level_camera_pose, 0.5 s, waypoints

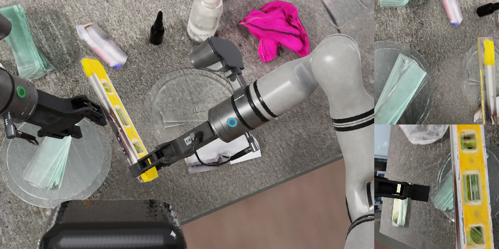R 45 726 255, -69 68 -25, 57 72 39, 42. L -52 684 302, 53 83 18, 78 -56 26, 39. Camera 864, 13 90 41, 99 -15 0
R511682314431568475557572539042 L487671325553583518578444526039

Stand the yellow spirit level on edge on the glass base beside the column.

R507681309425561473556579526000 L487671325554582518578443526038
